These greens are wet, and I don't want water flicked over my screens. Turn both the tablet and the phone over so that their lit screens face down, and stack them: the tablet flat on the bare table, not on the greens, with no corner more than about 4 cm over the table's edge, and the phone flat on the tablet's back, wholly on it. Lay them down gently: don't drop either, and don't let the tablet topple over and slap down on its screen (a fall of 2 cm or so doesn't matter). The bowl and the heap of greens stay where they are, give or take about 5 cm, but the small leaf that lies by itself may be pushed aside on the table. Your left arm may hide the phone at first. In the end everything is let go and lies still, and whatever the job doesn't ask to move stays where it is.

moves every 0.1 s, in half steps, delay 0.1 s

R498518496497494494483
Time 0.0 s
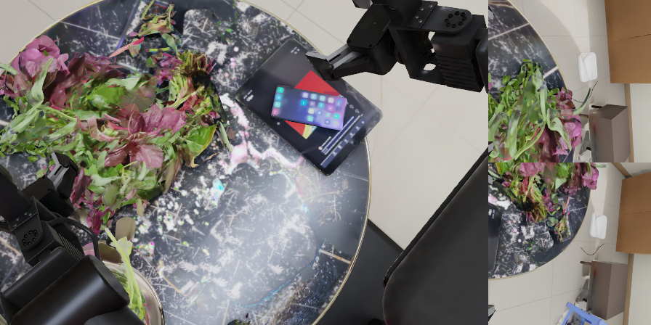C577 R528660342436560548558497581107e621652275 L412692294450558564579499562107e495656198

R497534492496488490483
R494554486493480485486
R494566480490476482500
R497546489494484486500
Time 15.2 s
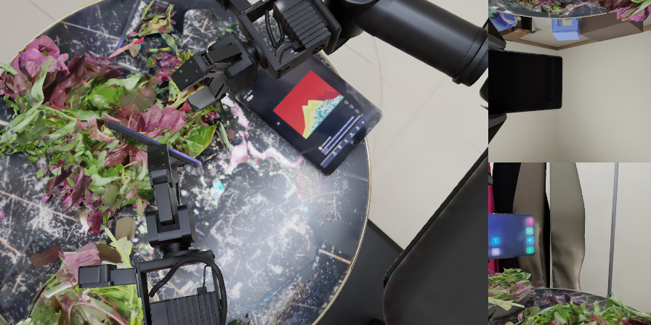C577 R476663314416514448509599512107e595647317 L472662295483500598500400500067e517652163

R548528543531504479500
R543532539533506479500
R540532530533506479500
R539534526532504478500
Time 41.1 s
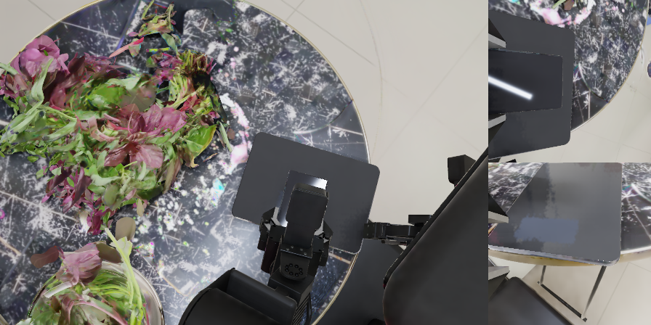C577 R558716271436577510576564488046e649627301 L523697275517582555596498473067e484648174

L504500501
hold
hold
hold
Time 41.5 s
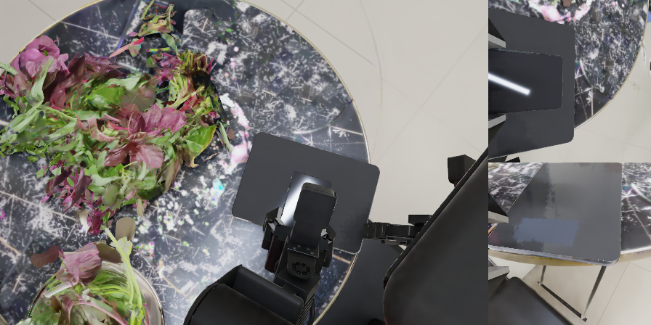C577 R558716271436577510576564488046e649627301 L524697275517582555596499472067e484649175

hold
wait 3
L505514513
L509526522
L515540536
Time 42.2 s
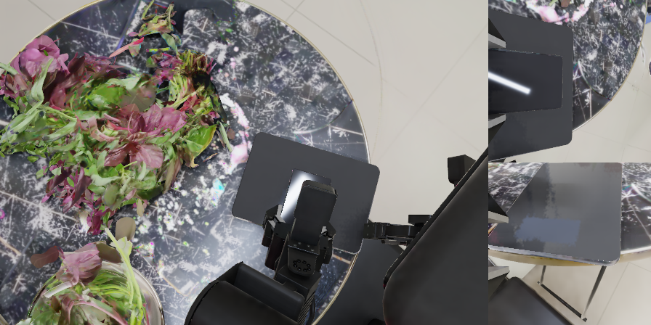C577 R558716271436577510576564488046e649627301 L525700278516582555596500472067e484649178

L518548545500502500490
L514534532
L512534528
L511536529500502500490
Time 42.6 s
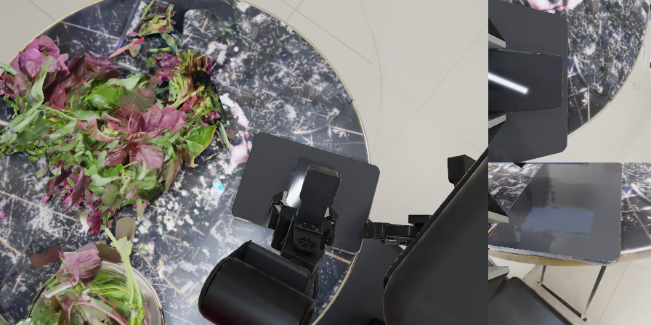C577 R558716271436577510576564488046e649627301 L527707285516582555596500471067e485651184

L511536527
L505532518
L503530508
L503528503
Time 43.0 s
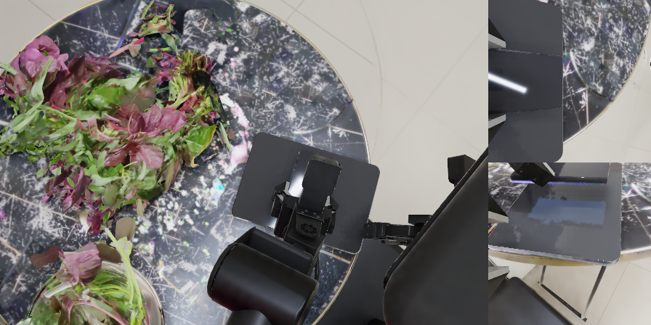C577 R558716271436577510576564488046e649627301 L529714289517582555596500470067e486652188

L501522501
L500514503
L500514500
L500514500
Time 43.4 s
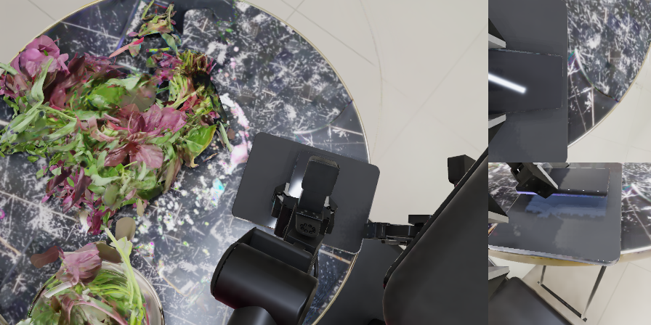C577 R558716271436577510576564488046e649627301 L529717289517582555596500470067e486652188

L500516500
L500512500
L500510500
L500506500
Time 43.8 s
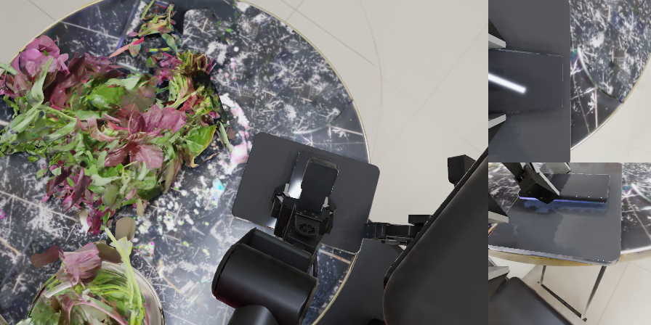C577 R558716271436577510576564488046e649627301 L529719289517582555596500470067e487652188

L499504499
hold
hold
hold
R503492506 L500502500500502500527
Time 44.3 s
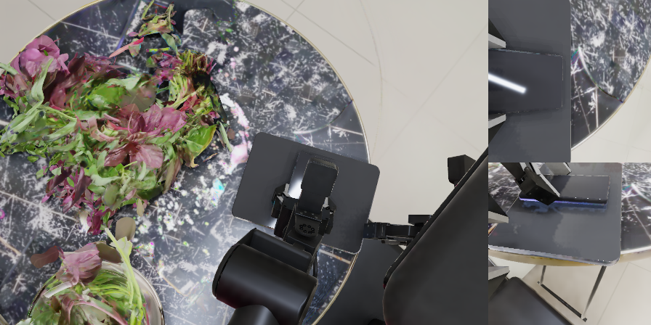C577 R558716271436577510576564488046e649627301 L529720289517582555595500470067e487652188

R507484510 L500502500500502500527
R515472517 L497500500499500501524
R519464521 L499502499499500501508
R520462522
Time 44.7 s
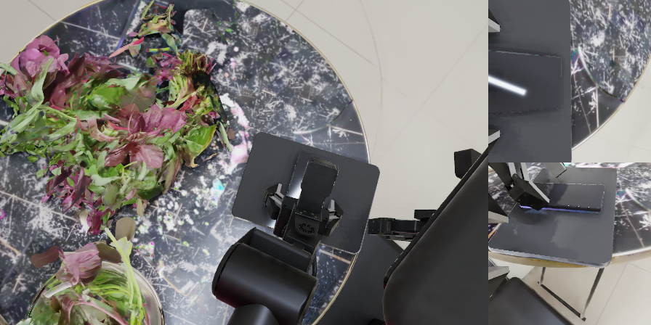C577 R561711274437577510576564488046e650623305 L529720289517582554595500470093e486652188

R520462522
R520462522 L500490500
R520462522 L500480500
R519462521 L499460499
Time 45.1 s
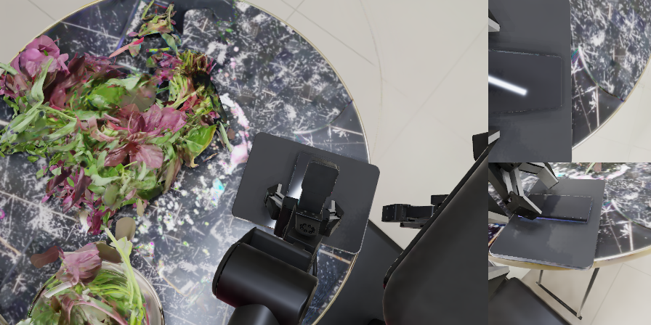C577 R564703278436577510576564489046e652615311 L529718289517582554595500469093e486652188

R520460522 L497450494
R515470517 L489446476
R512480511 L486448456
R507486507 L486458454
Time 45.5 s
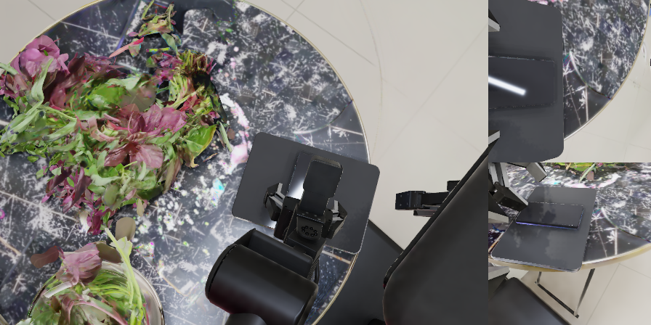C577 R567697282436577510576564488046e652608316 L528708285517582555595500469093e485651185

R504494504 L488458455
L488462458
L488466464
L491474469
